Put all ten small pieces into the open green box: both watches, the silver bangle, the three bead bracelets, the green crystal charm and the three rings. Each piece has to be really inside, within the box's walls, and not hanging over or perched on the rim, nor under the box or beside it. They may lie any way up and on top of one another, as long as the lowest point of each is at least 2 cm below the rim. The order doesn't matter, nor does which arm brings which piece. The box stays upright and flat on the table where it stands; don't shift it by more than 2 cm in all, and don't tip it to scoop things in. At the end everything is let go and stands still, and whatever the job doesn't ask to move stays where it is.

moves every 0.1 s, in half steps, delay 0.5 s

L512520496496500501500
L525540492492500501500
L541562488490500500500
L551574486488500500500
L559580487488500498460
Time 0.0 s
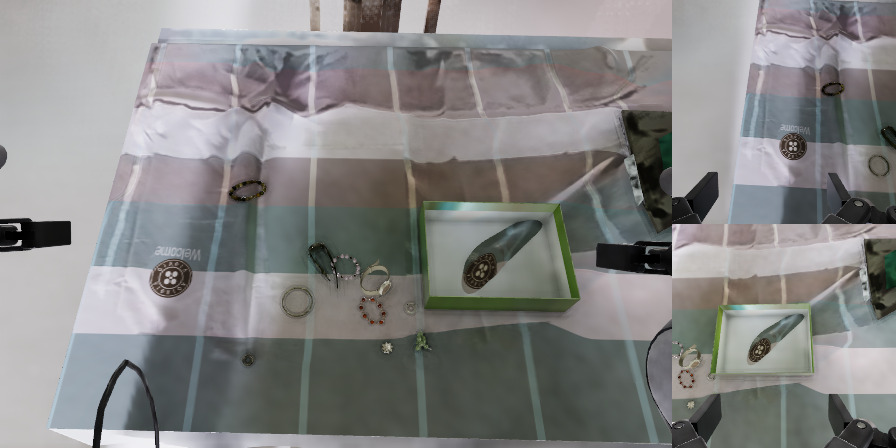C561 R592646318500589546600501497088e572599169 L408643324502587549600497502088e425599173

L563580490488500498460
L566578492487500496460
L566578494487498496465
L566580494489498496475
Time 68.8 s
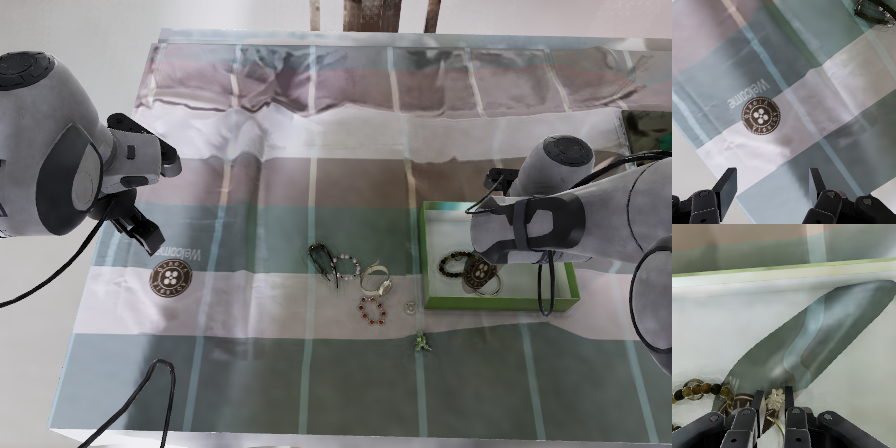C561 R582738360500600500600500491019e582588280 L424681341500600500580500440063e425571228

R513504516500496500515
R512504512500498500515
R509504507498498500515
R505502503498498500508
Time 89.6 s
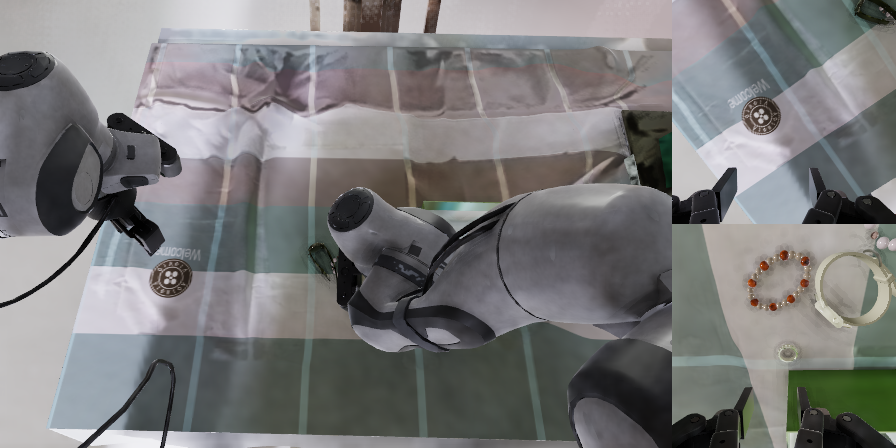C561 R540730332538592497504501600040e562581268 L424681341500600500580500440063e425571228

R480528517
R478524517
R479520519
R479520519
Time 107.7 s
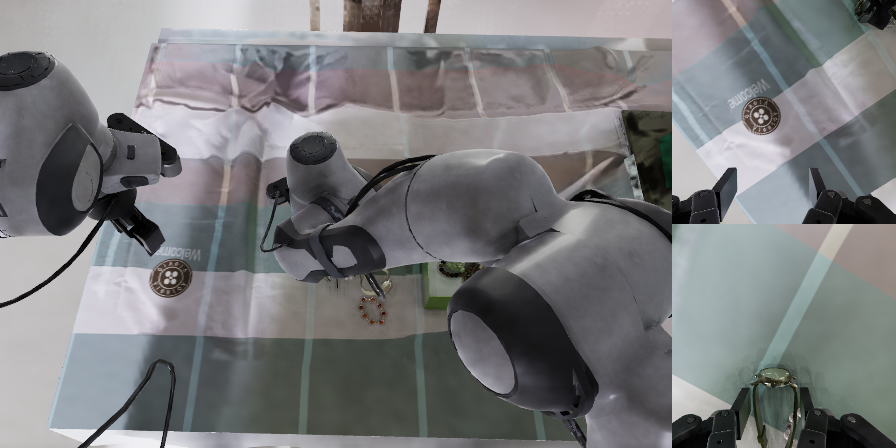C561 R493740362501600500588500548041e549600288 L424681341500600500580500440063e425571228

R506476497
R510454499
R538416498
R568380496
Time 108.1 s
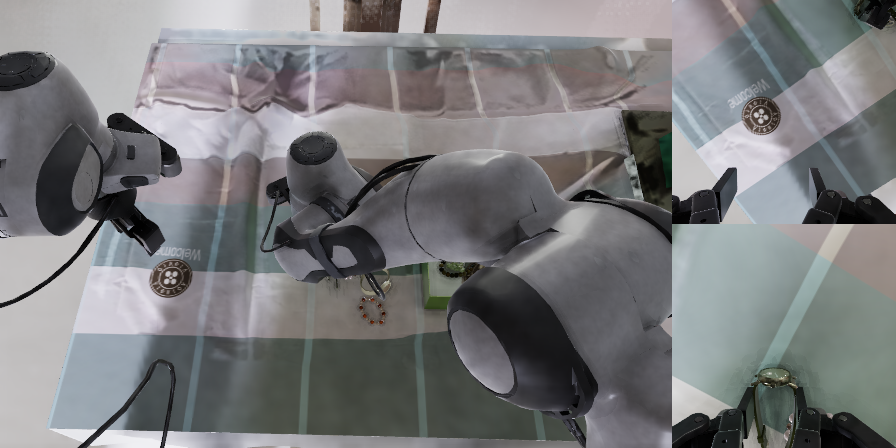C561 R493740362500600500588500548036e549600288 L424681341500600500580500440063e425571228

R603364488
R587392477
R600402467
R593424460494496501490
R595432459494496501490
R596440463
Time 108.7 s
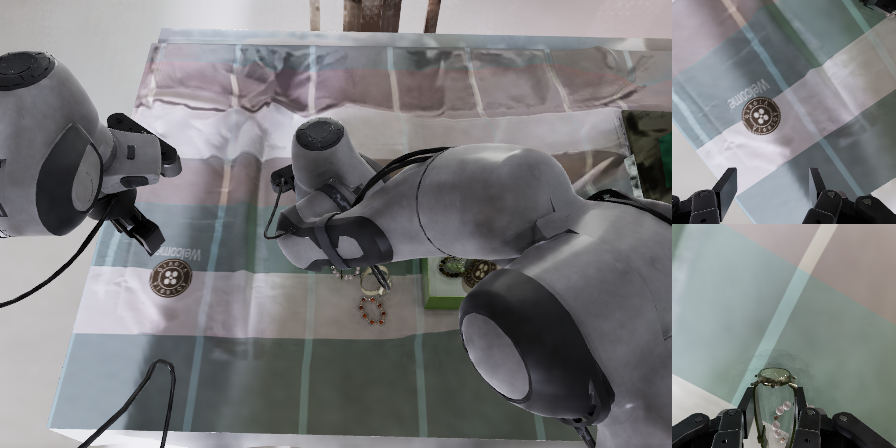C561 R497731366500600501588499547036e552597285 L424681341500600500580500440063e425571228

R596444463
R598454465
R600460465
R602470466
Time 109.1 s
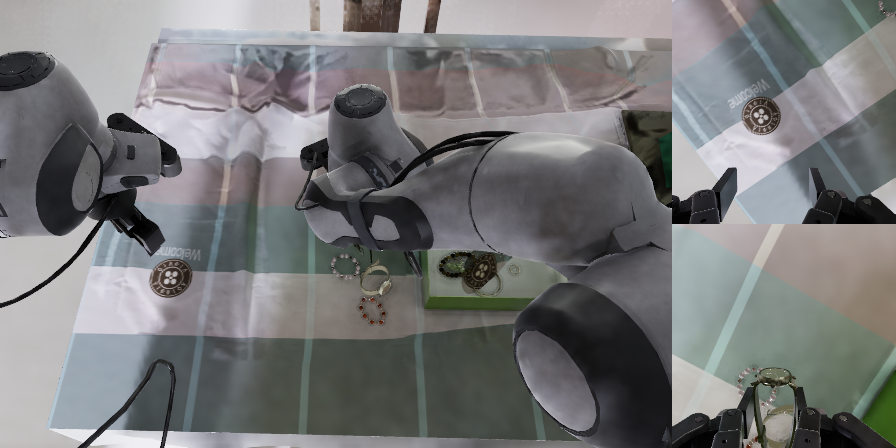C561 R511718367501600502588499547036e559588278 L424681341500600500580500440063e425571228

R602478468
R600488469
R599494471
R597504473
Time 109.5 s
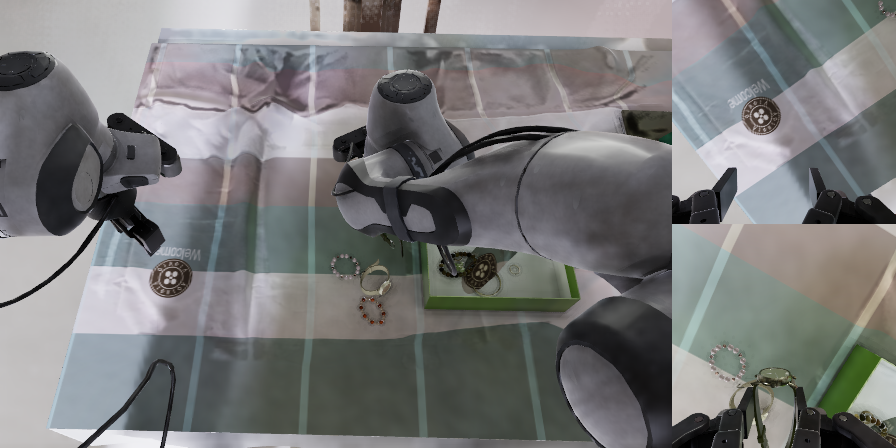C561 R524712367501600501588499547036e564583273 L424681341500600500580500440063e425571228

R593510476
R590516478
R588520481
R586522481
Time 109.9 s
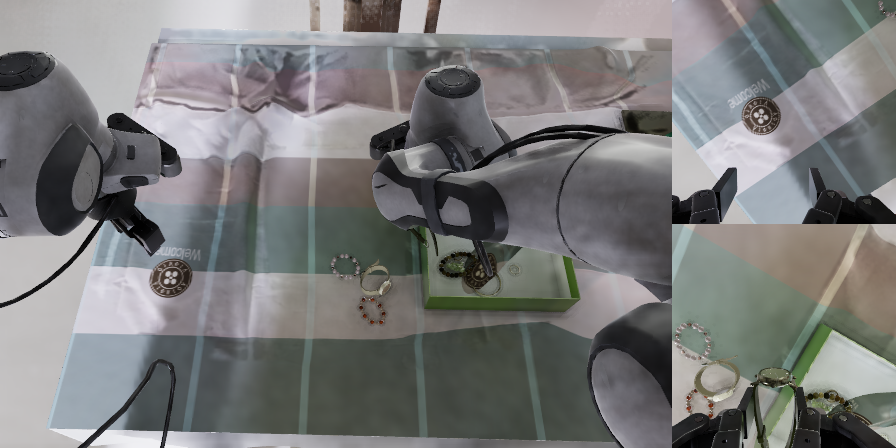C561 R540711366501600500588499547036e568581270 L424681341500600500580500440063e425571228

R587524485
R585526487
R585530489
R583536489
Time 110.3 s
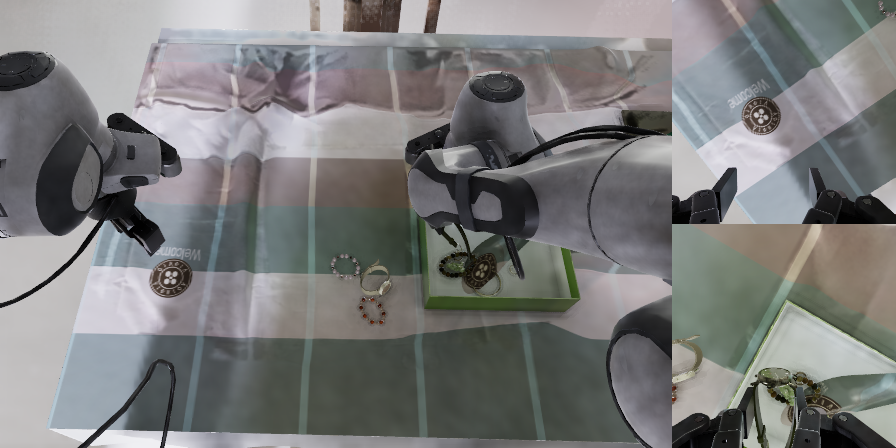C561 R555714365502600499588499547036e571581269 L424681341500600500580500440063e425571228

R582540492
R572546493
R562546493
R546542495
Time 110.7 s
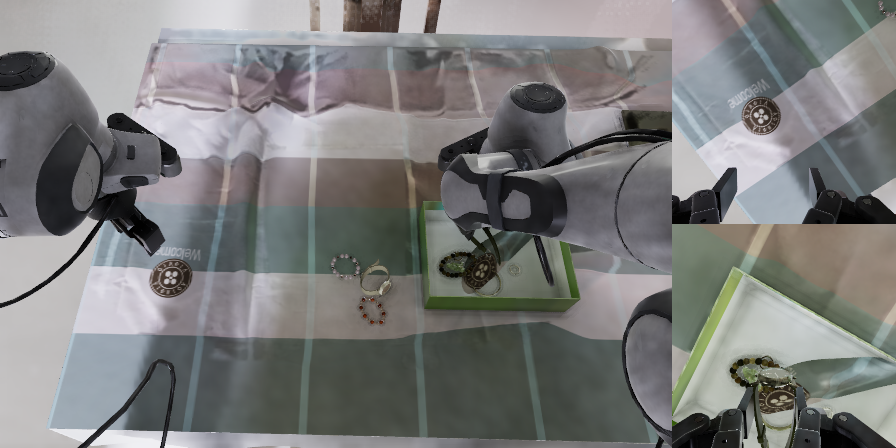C561 R569718364502600499588499547036e575581270 L424681341500600500580500440063e425571228

R530538496
R518534497
R510530499
R508524499
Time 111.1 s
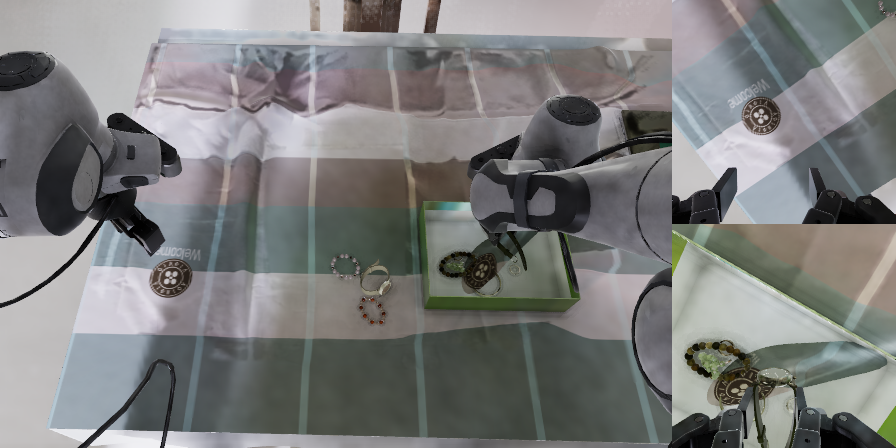C561 R582723364502600499588499547036e578583273 L424681341500600500580500440063e425571228

R508520499
R508518501
R508516501
R506512501
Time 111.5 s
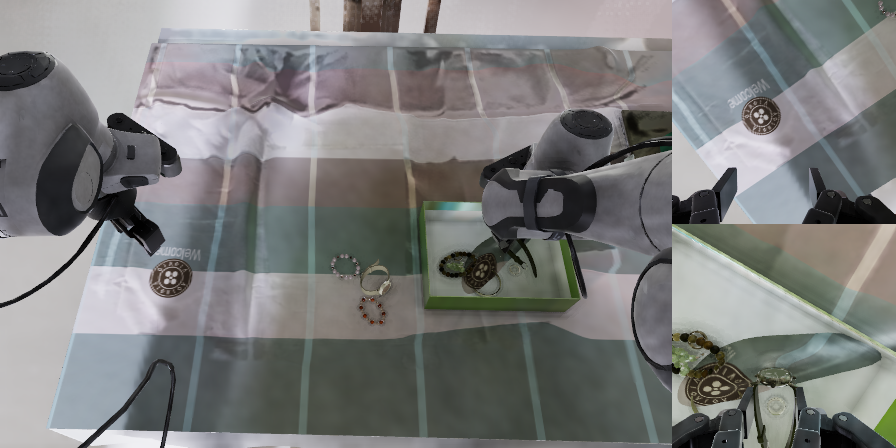C561 R587730363502600499588499547036e580585276 L424681341500600500580500440063e425571228

R504510501
R503508504
R501506504
R501502504
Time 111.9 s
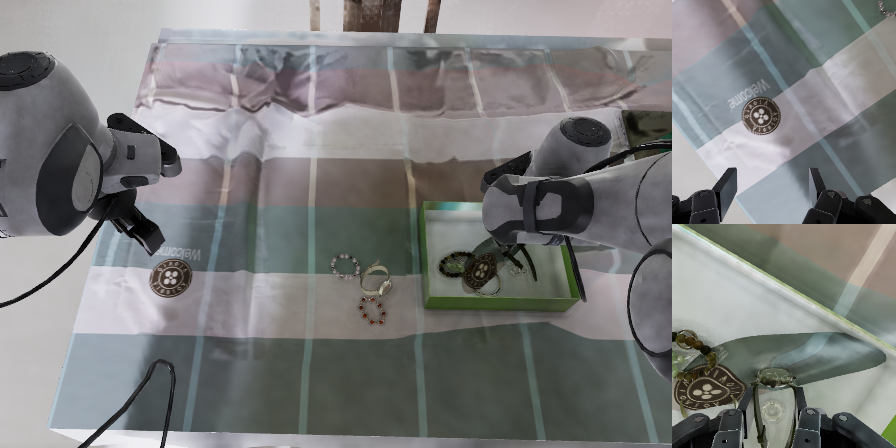C561 R589733363502600499588499547036e581587279 L424681341500600500580500440063e425571228

hold
hold
R500498502503498504515
R500498502503498504515
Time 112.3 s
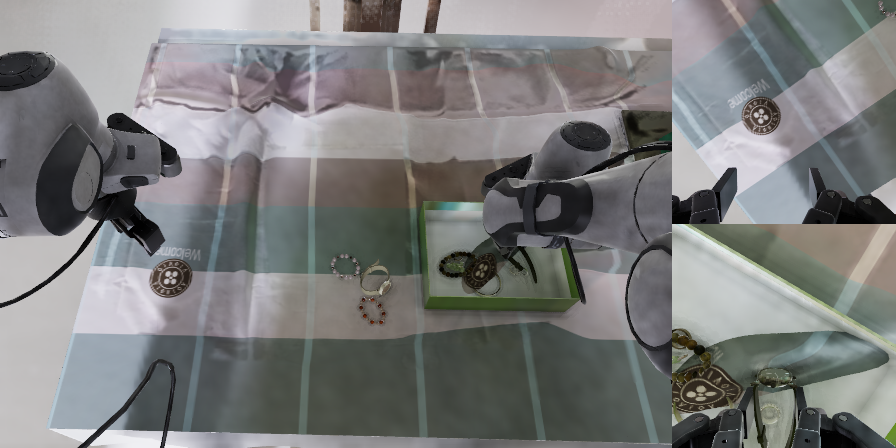C561 R589735363501600499588499547036e581587280 L424681341500600500580500440063e425571228

R500498500500498502515
R498500498500500502509
R494500499
R494500499
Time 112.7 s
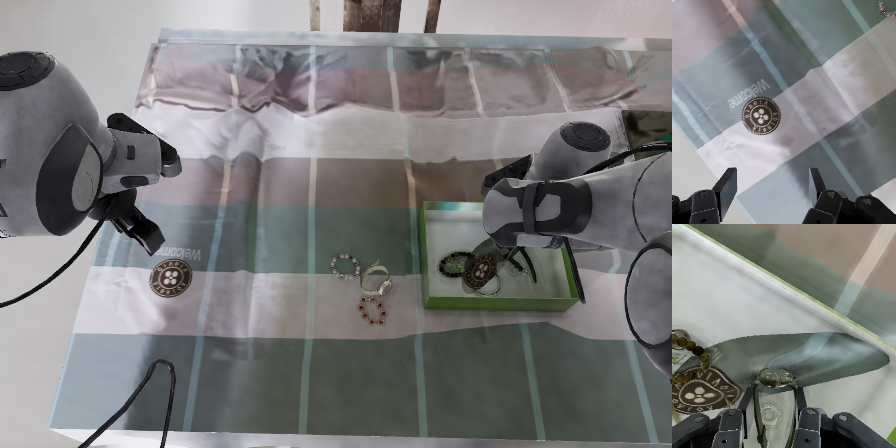C561 R589735363501600499588499548036e581588280 L424681341500600500580500440063e425571228

R496500499
hold
hold
hold
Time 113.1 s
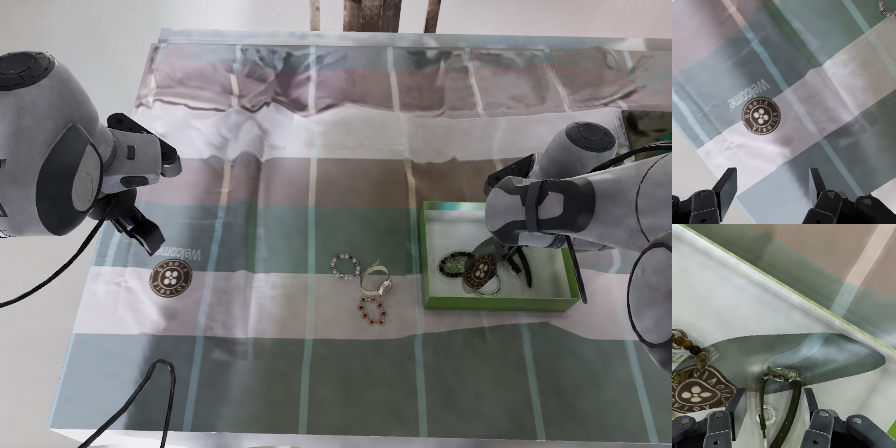C561 R590735364500600500588500548051e582588280 L424681341500600500580500440063e425571228

R493478497
R487454496
R452422493
R421392486
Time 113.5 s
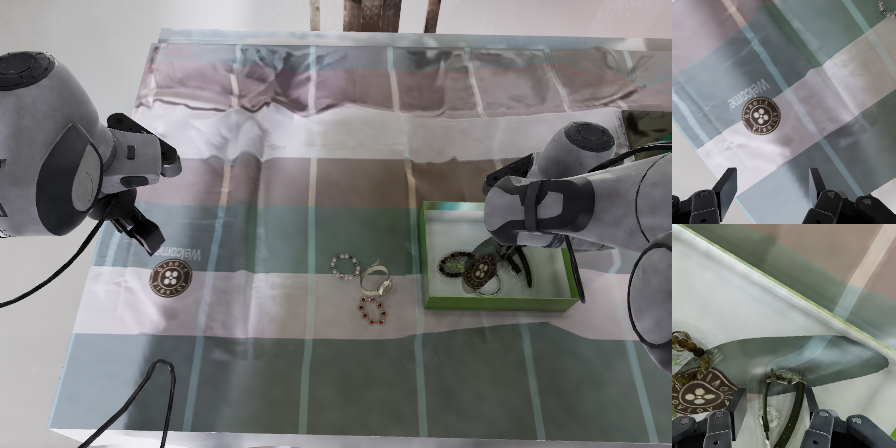C561 R589735364500600500588500548051e582587279 L424681341500600500580500440063e425571228

R404392480
R401402473
R406424468
R412444465495504497500
R414460465495504497500
R412470467495504497500
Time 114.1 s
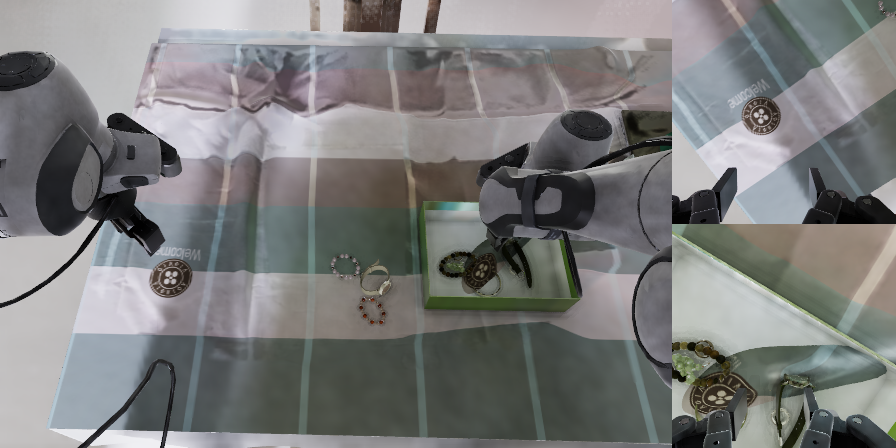C561 R583727366499600501587500549051e580585276 L424681341500600500580500440063e425571228

R410480469495504497500
R410486469497504496500
R411494471497504496524
R413498473497504496524
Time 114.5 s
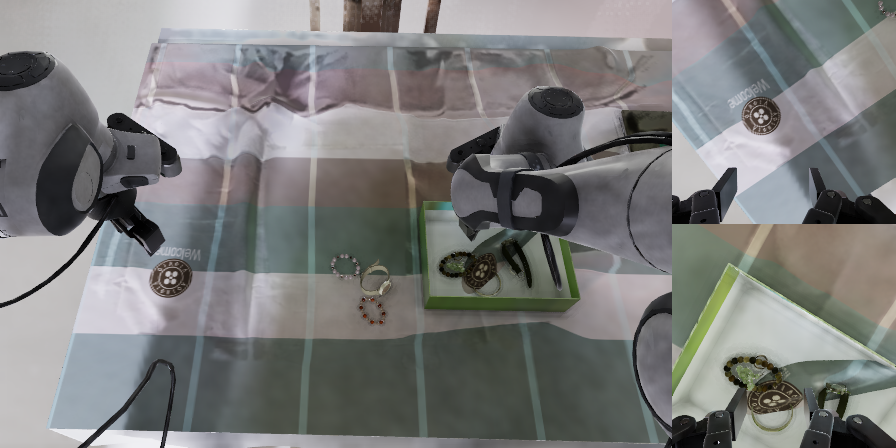C561 R568717365499600501587501550051e575580269 L424681341500600500580500440063e425571228

R413506475497504494523
R416514478497504494513
R416522482497504494500
R415526489499504494500
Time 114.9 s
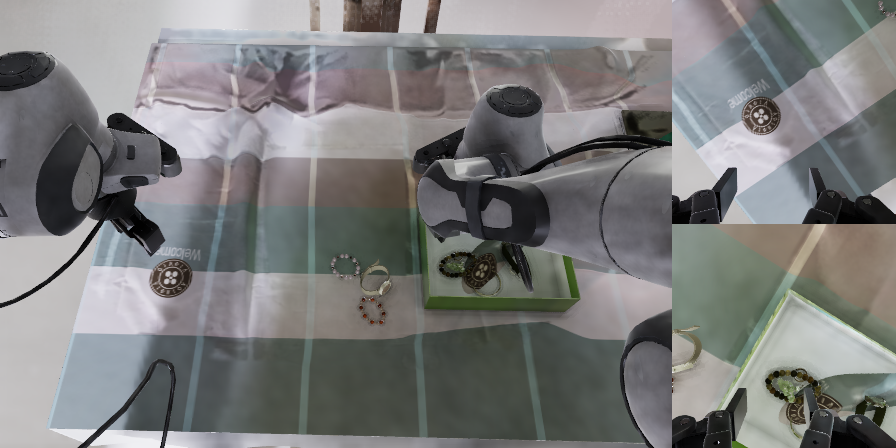C561 R553715362498600501587501550052e572579267 L424681341500600500580500440063e425571228

R415528497499504494500
R413530501501502494500
R411534503
R412536505
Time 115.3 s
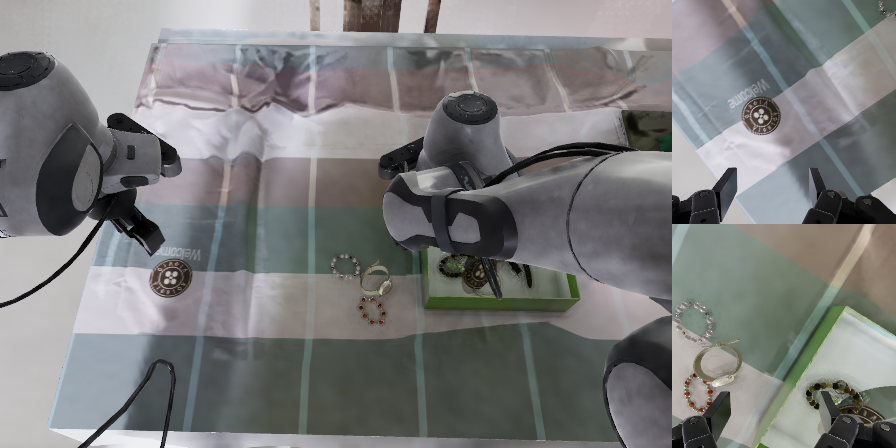C561 R538715359497600500587502550075e568580267 L424681341500600500580500440063e425571228

R418540506
R428540507
R443538509501504496500
R459538510501504496500
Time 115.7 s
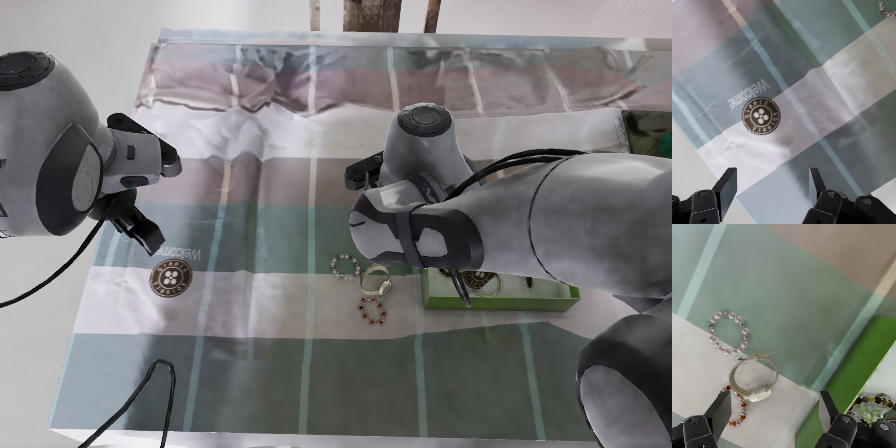C561 R525719356498600499587502549075e564582270 L424681341500600500580500440063e425571228

R472536512503504495500
R482532513503502495500
R485528510503502495500
R489524510503502493500
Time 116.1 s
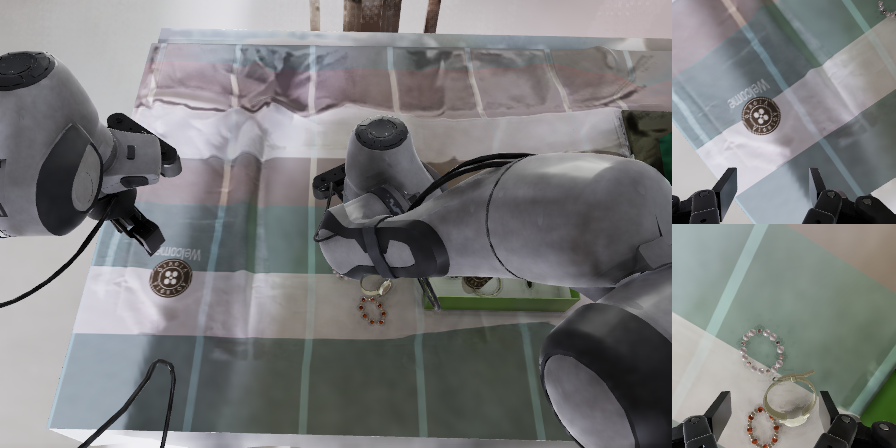C561 R512724355498600499587502549075e560585274 L424681341500600500580500440063e425571228

R489522510503502493500
R489520510503502493500
R492516511503502493500
R496516511503502493500
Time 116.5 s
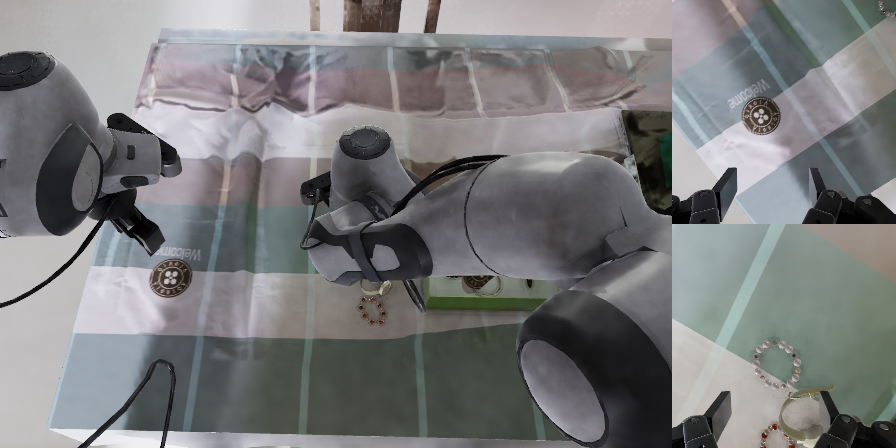C561 R508729355497600498587503549075e558588278 L424681341500600500580500440063e425571228

R500514510503502495500
R502512512503502495500
R504508512503502493500
R503506510503502493500
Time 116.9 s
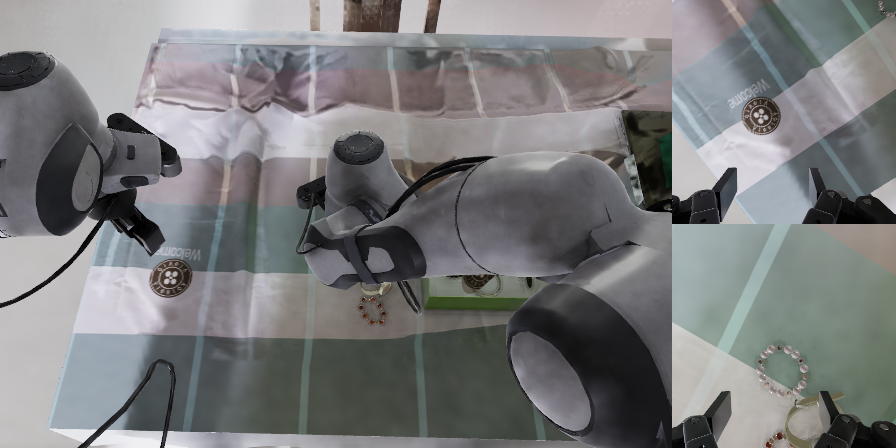C561 R506732354498600498587503549075e557590280 L424681341500600500580500440063e425571228

R503504510503502493500
R503504510503502493500
R503502508503502495500
R503502504
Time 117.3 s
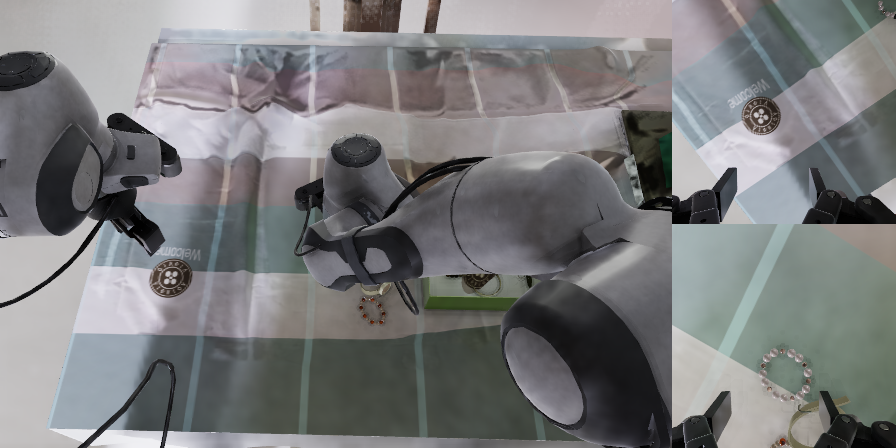C561 R505733355497600498587503549075e556591281 L424681341500600500580500440063e425571228

hold
hold
hold
hold
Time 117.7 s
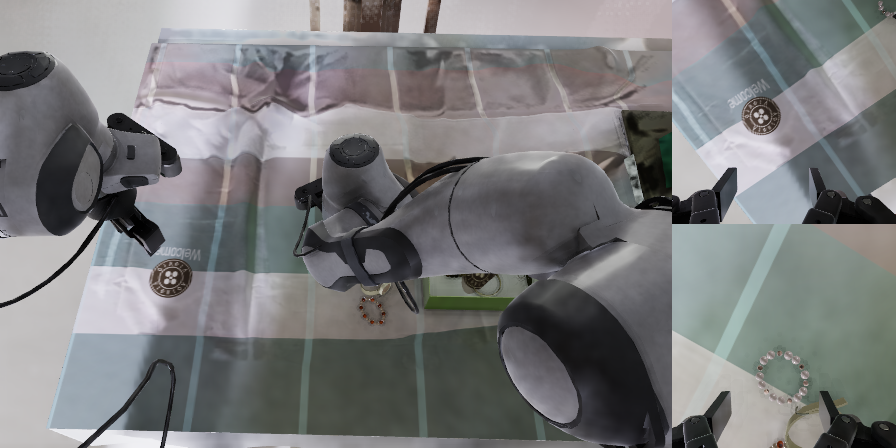C561 R505733355499600499588502548075e556591281 L424681341500600500580500440063e425571228

R501504504
R501508506
R501520506
R501530506
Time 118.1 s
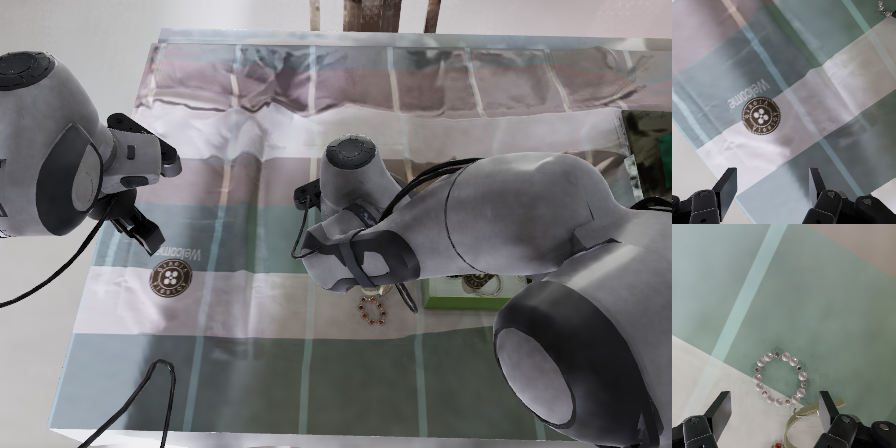C561 R506734356500600500588500548075e555591281 L424681341500600500580500440063e425571228

R498534502
R498532502
R496528503
R496524503
R496520503
R498520502
R498516502
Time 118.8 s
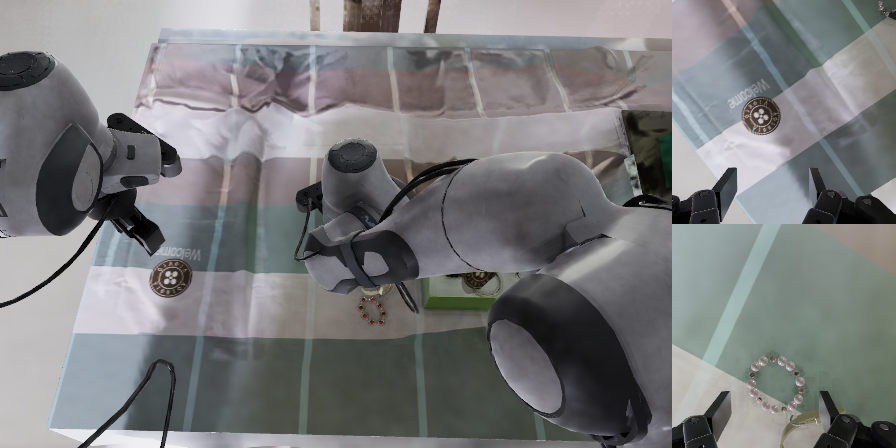C561 R506737356500600500588500548075e555593283 L424681341500600500580500440063e425571228

R498510502
R498504502
hold
hold
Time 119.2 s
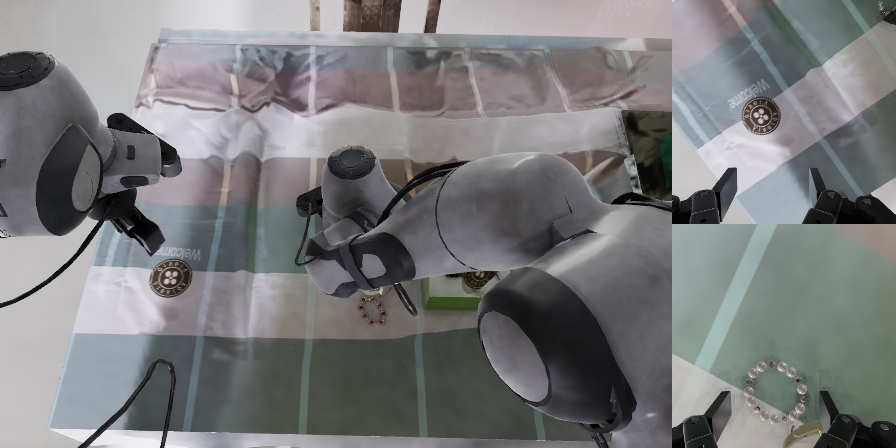C561 R506741356500600500588500548075e554595285 L424681341500600500580500440063e425571228

hold
hold
R500500498500500500460
R500500498500500500460
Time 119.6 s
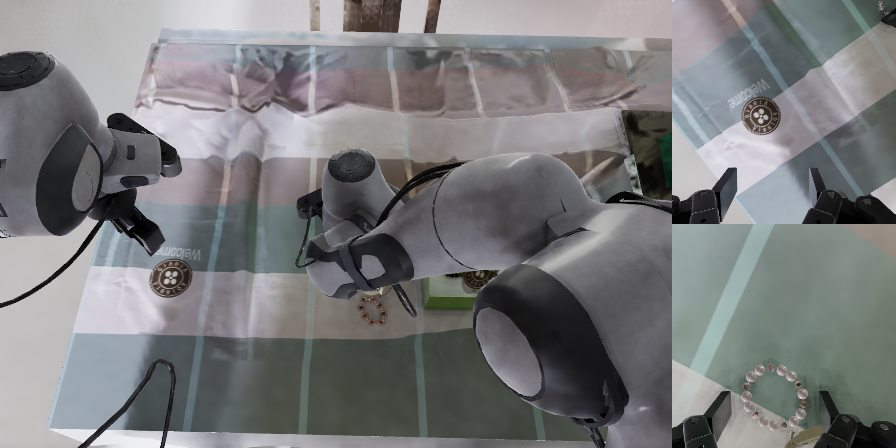C561 R506743357500600500588500548075e554596286 L424681341500600500580500440063e425571228

R500500498500500500460
R500500500500500500460
R502500500500500500460
R502502500500500500460
R502502500500500500460
R502502500500500500460
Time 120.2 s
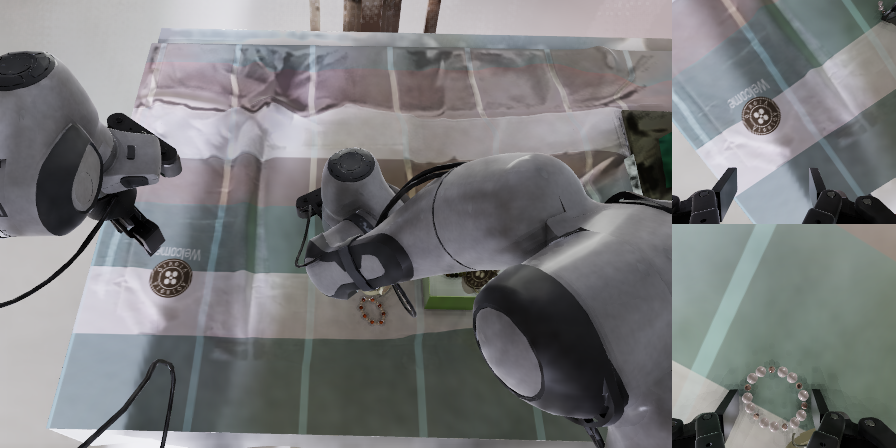C561 R506743357500600500588500548059e553596286 L424681341500600500580500440063e425571228

R502478498
R502454498
R510406500500508498490
R520362499498516498490
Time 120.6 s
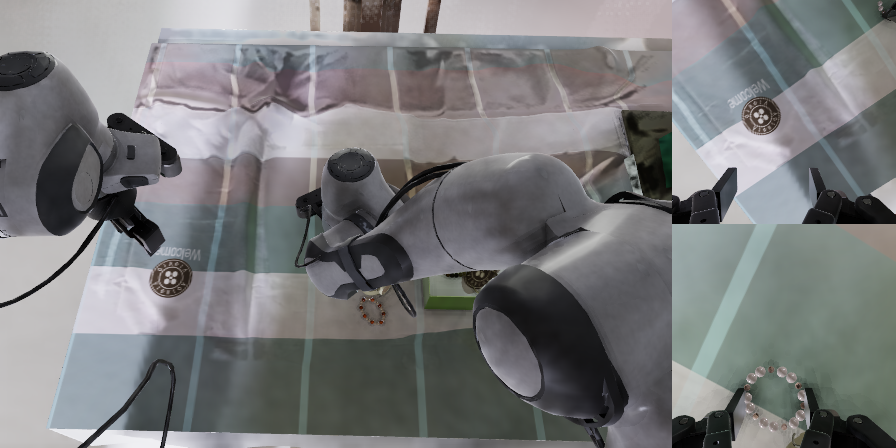C561 R506743357500600500588500548052e553596286 L424681341500600500580500440063e425571228

R546336497498526498490
R568326494496530501490
R561374487496524501490
R572412479494520501490
R577444474494520501490
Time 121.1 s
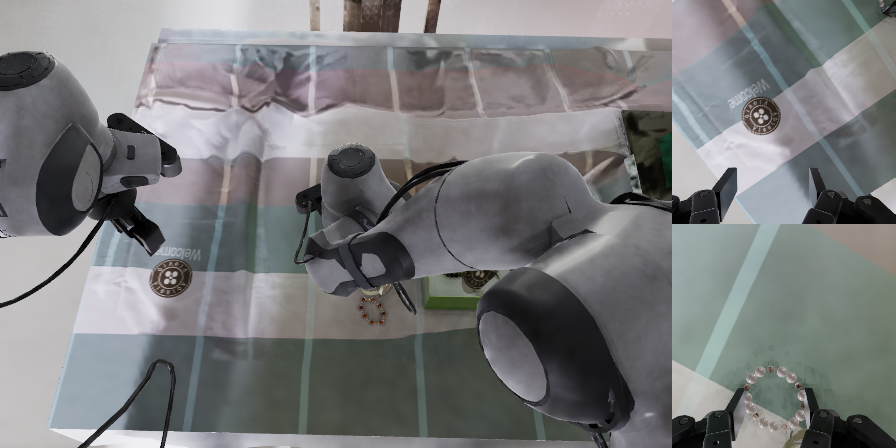C561 R506738358500600501589499546052e554594283 L424681341500600500580500440063e425571228

R587468477492520501490
R596476481494522503490
R599484485494522503490
R599490487494520503490
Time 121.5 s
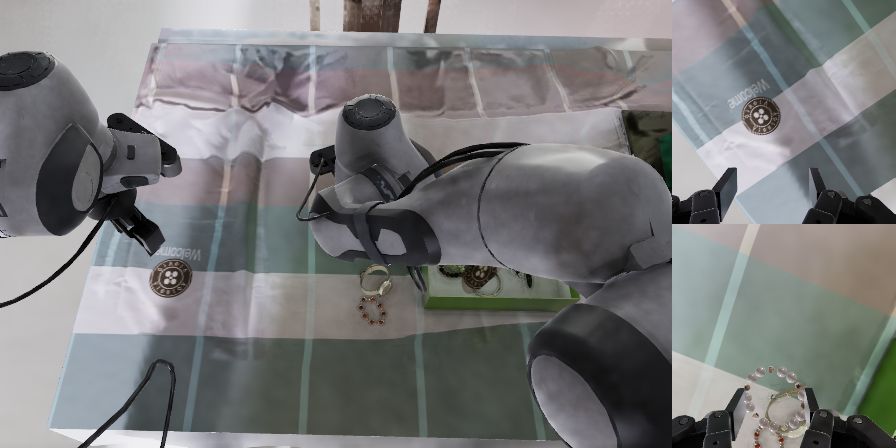C561 R513716362501600503594498535052e559585274 L424681341500600500580500440063e425571228

R595498488494520503490
R591504488497520505490
R589510488497518505490
R588512493499518504490
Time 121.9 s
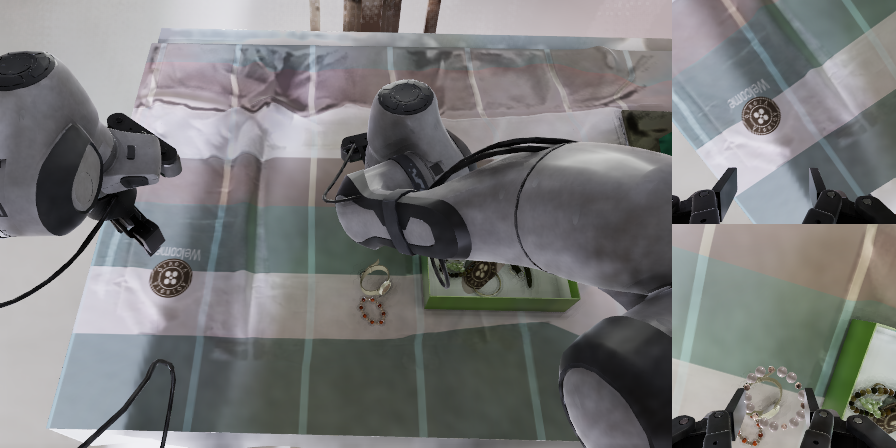C561 R525712363501600502597498525052e563582270 L424681341500600500580500440063e425571228

R586518495499518506490
R583522498499518506490
R579534498499518506490
R575544501499518506490
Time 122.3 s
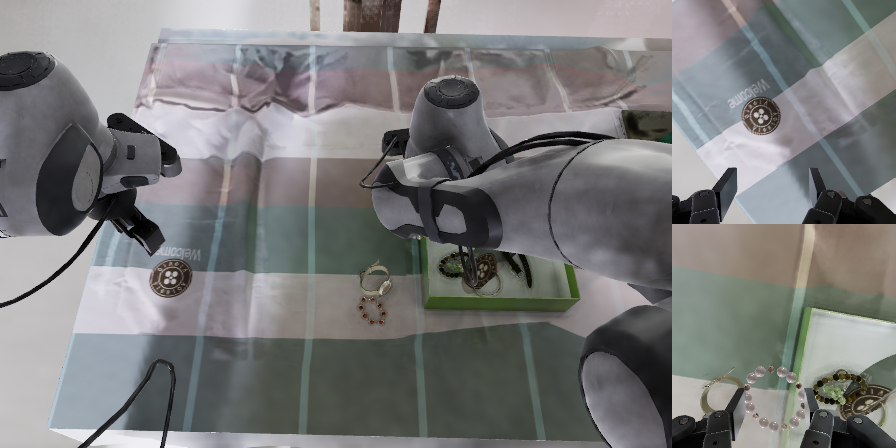C561 R541714365502600501599497514052e567581269 L424681341500600500580500440063e425571228

R567558502499516506490
R555564502499516506490
R536554501499512506490
R520550499499508506490
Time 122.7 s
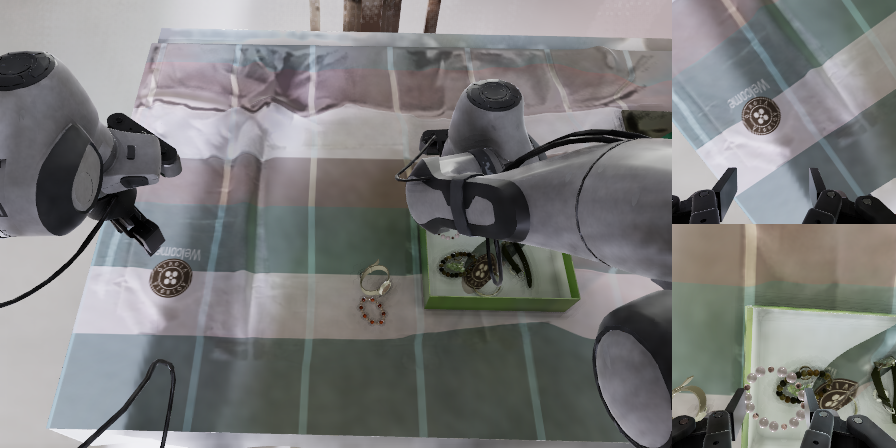C561 R555717366503600500600497503052e570581270 L424681341500600500580500440063e425571228

R510544499499506506490
R504540499499504504490
R504536499499504504490
R502530502501504504490
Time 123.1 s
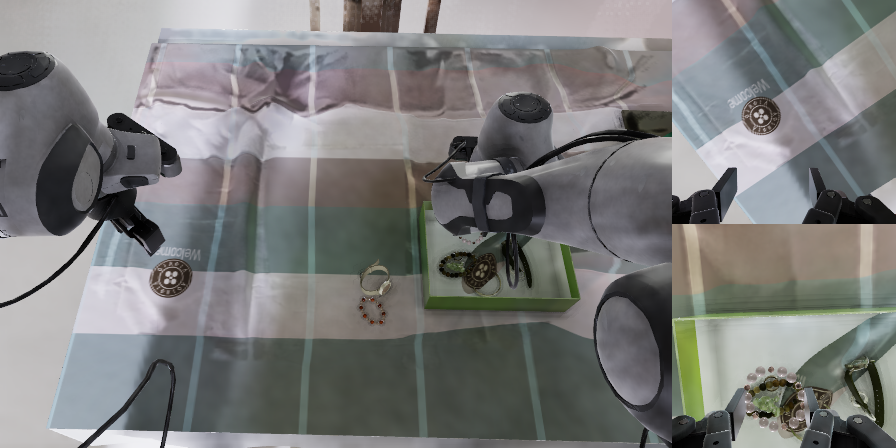C561 R566724367503600500600497494052e572584275 L424681341500600500580500440063e425571228

R501526504501504504490
R498522502
R498520502
R498520502
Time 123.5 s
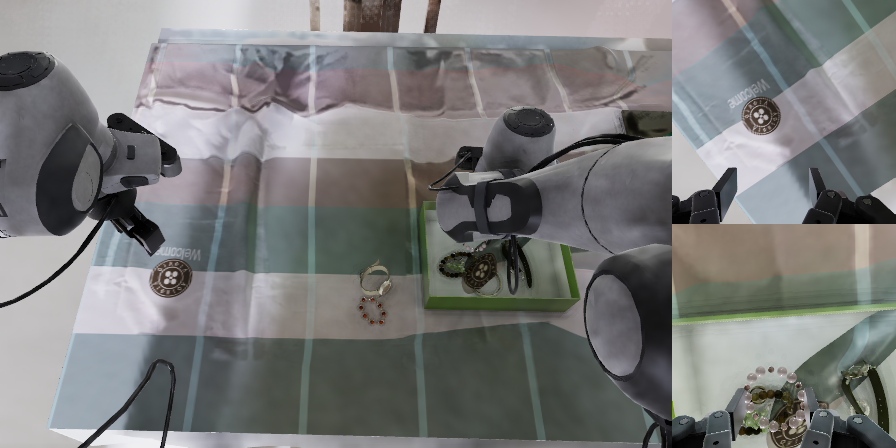C561 R569731367502600500600498491052e572587279 L424681341500600500580500440063e425571228

R498518502
R496512503
R497506505
R497502505
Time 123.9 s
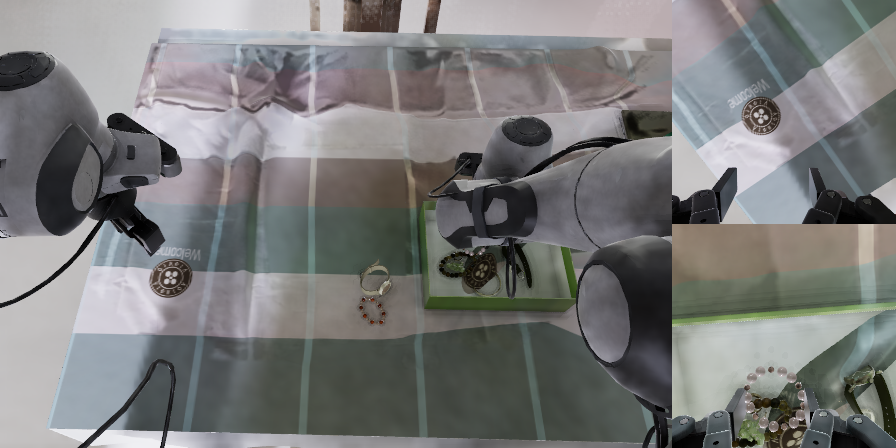C561 R570735367502600500599498490052e572588281 L424681341500600500580500440063e425571228

R497500505
R496500503499502504515
R498500502499502504515
R498500500499500504515
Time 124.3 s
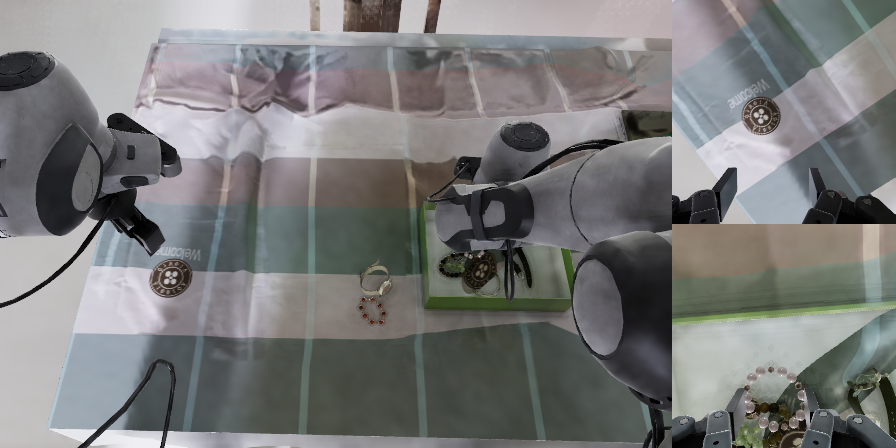C561 R570738366502600500599498490052e572590283 L424681341500600500580500440063e425571228

R498500498498498502510
R495500497
R495500497
R497500496
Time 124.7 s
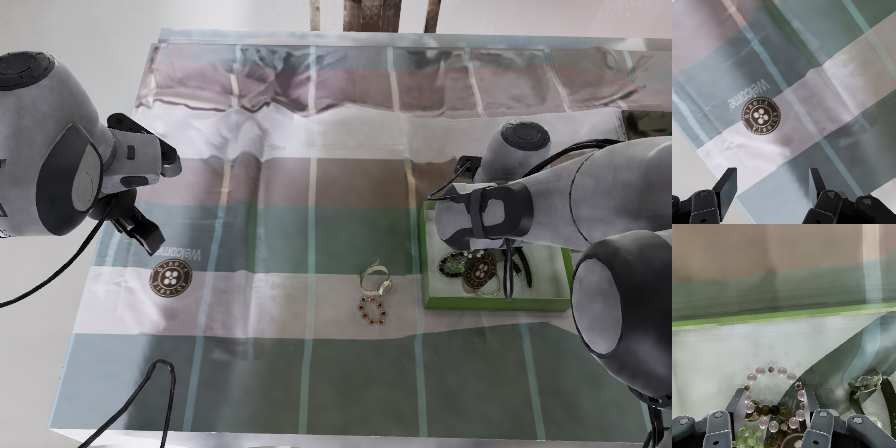C561 R570738367502600500599498489054e572590283 L424681341500600500580500440063e425571228

hold
hold
hold
hold
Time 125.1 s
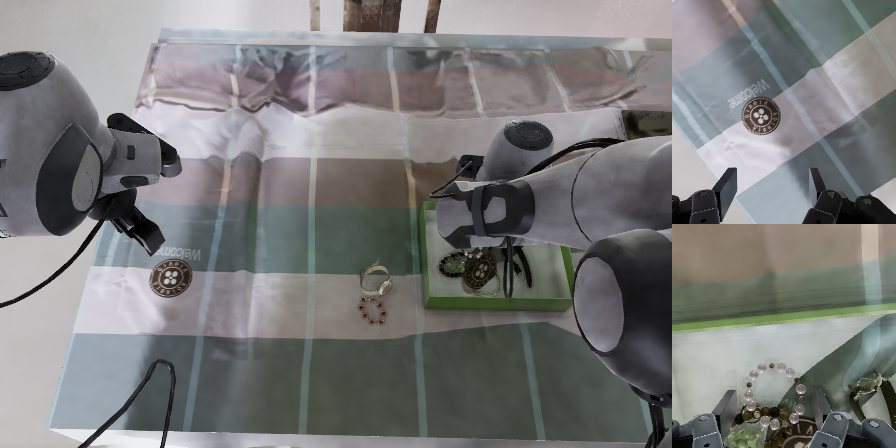C561 R570738367501600500599499489067e573590283 L424681341500600500580500440063e425571228

R498474498
R496450499
R476408491506512499500
R459372482510526499500
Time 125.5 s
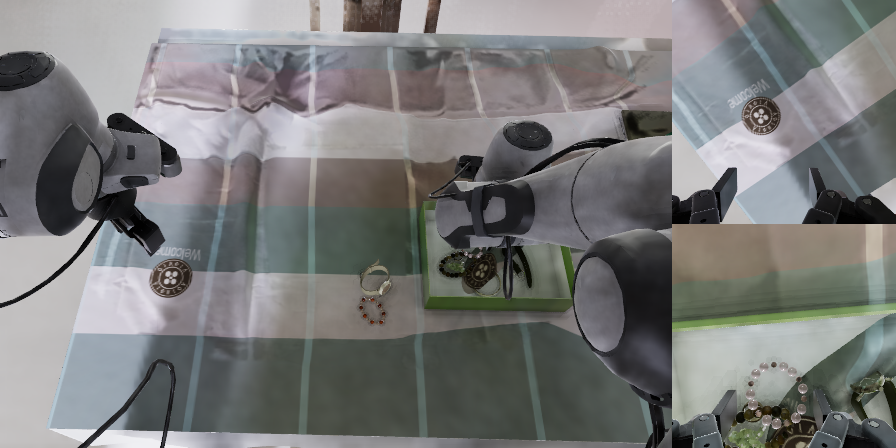C561 R569738367500600500599500489067e573590283 L424681341500600500580500440063e425571228

R424364463516538498500
R396370441517546495500
R392408429517542493500
R404440426515538492500
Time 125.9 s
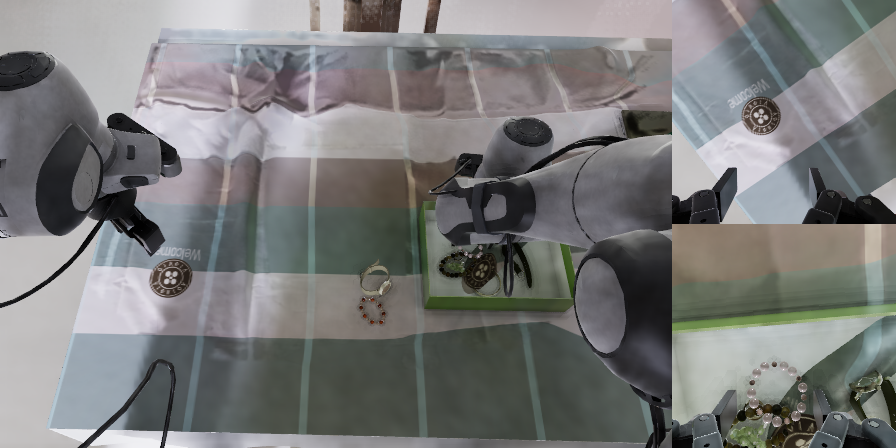C561 R569736368500600499599500489067e572589282 L424681341500600500580500440063e425571228

R421476431513534492514
R429496442513534492514
R430514452515534492512
R427524457515532494500
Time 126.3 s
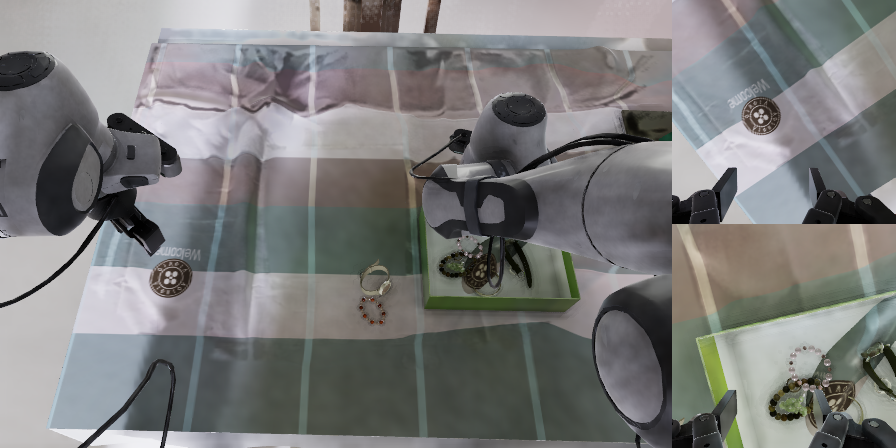C561 R557719367501600506596501473067e570582271 L424681341500600500580500440063e425571228

R425534459517532493500
R426542463517532493500
R432552468515530494500
R442554474514526496500
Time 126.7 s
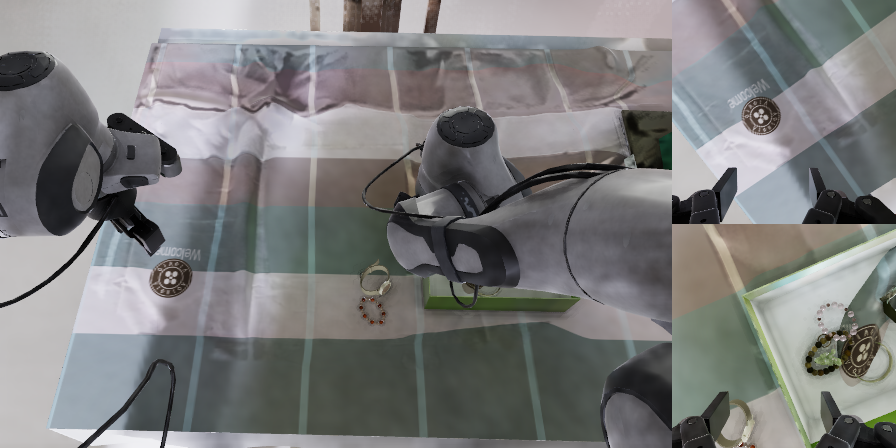C561 R543714359506599510590499457079e566578262 L424681341500600500580500440063e425571228

R455550483512522498500
R469546493510516499500
R478540499508510499500
R483536505508506501500
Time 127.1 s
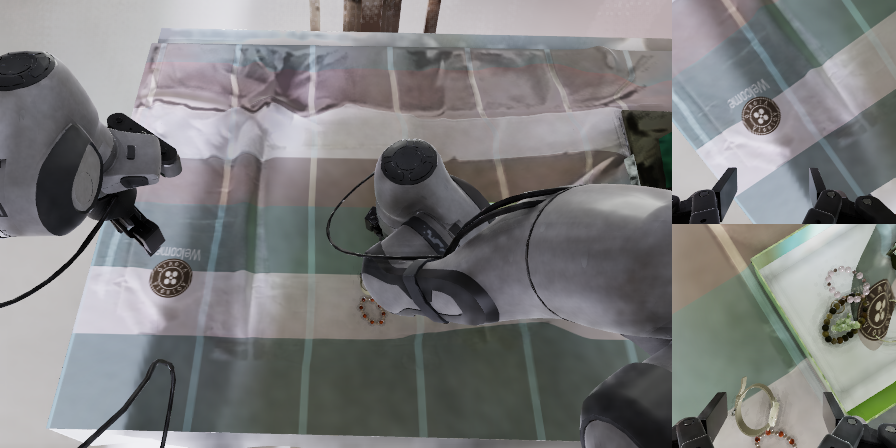C561 R531718353512598514583497444080e562578262 L424681341500600500580500440063e425571228

R485530506508504501500
R485526506506502501500
R484524504506502501500
R484522504506500501500
